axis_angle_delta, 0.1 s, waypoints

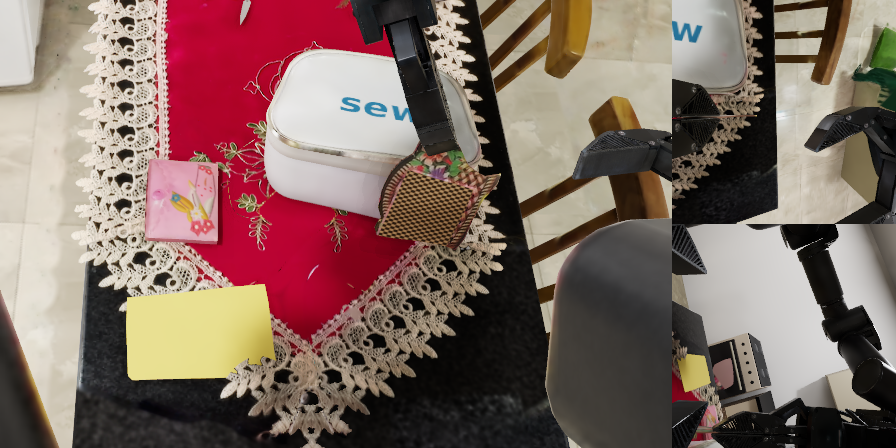R 326 -139 170, -14 99 1, 95 14 -29, 103. L 426 -48 127, -38 -43 -82, -92 20 33, 1. Camera 1 196 697, 50 -22 -84, -12 -98 18

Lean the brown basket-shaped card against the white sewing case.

right position: 0.0 0.0 0.0; rotation: 0.80 -0.49 0.34 0.6
left position: -0.1 0.0 -0.2; rotation: 0.95 0.14 -0.27 0.3; gripper: 0.0
